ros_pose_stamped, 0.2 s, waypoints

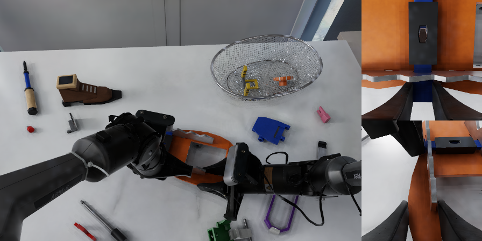R 336 -69 37, 24 83 -49, 96 -28 -1, 32. L 359 38 48, 24 -6 -97, -29 -96 -1, 22. Camera 83 -6 643, 56 -2 -83, -3 -100 0
right_pose: {position: {x: 0.3362, y: -0.0694, z: 0.0370}, orientation: {x: -0.693, y: -0.516, z: -0.401, w: 0.303}}
right_gripper: {position: 0.0320}
left_pose: {position: {x: 0.3593, y: 0.0384, z: 0.0476}, orientation: {x: 0.981, y: -0.146, z: 0.123, w: 0.015}}
left_gripper: {position: 0.0216}

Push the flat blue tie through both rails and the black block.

right_pose: {position: {x: 0.3362, y: -0.0694, z: 0.0370}, orientation: {x: -0.693, y: -0.517, z: -0.401, w: 0.304}}
right_gripper: {position: 0.0000}
left_pose: {position: {x: 0.3623, y: 0.0393, z: 0.0476}, orientation: {x: 0.982, y: -0.142, z: 0.127, w: 0.016}}
left_gripper: {position: 0.0000}
